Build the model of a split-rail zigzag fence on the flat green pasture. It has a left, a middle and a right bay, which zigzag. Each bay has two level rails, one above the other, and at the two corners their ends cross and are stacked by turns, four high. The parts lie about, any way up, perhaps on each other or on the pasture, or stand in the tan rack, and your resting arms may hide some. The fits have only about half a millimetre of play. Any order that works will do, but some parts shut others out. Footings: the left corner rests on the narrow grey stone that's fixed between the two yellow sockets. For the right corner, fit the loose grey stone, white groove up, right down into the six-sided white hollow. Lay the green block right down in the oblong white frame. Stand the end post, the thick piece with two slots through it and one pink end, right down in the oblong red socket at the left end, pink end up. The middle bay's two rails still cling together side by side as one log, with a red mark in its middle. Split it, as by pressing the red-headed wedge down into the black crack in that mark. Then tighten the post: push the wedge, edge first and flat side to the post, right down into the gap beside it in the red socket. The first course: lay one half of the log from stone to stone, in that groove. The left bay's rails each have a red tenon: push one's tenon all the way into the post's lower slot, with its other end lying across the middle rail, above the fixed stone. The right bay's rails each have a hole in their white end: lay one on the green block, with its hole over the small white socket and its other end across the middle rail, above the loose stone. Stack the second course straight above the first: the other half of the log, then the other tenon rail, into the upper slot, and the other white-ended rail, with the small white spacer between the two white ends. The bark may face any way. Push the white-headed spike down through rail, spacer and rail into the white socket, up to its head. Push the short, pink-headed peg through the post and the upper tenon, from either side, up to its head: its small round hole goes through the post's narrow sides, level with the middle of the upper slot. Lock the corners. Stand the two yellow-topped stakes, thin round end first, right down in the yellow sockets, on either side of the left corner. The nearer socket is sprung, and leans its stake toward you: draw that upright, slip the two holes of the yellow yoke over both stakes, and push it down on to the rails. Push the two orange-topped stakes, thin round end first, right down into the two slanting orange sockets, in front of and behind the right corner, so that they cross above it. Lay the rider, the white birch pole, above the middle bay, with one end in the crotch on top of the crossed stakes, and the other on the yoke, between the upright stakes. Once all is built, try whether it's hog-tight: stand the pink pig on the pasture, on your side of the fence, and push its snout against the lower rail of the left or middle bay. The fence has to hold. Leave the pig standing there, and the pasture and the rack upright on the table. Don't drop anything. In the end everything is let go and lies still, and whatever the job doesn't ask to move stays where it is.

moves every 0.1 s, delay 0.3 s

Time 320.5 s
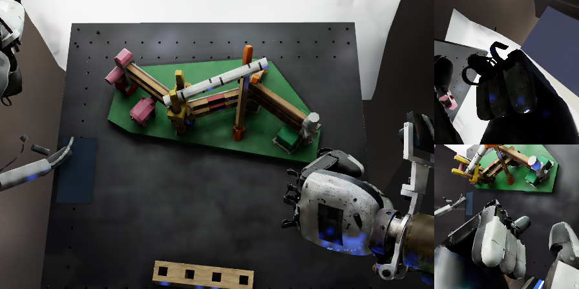C569 R539686304503599517598500481030 L423683348515599499470505595019

hold
hold
hold
hold
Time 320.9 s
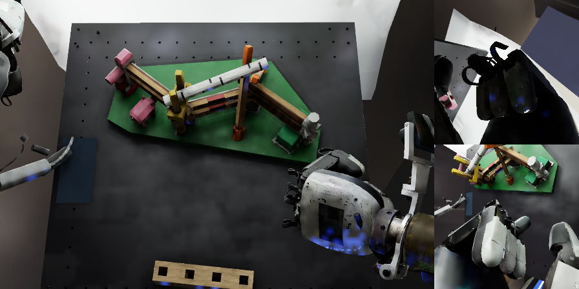C569 R539686304504599517598500481030 L423683348515599499470505595019

hold
hold
hold
hold
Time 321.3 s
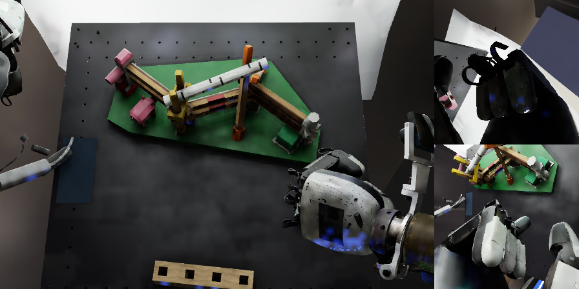C569 R539686304504599517598500481030 L423683348515599499470505595019

done
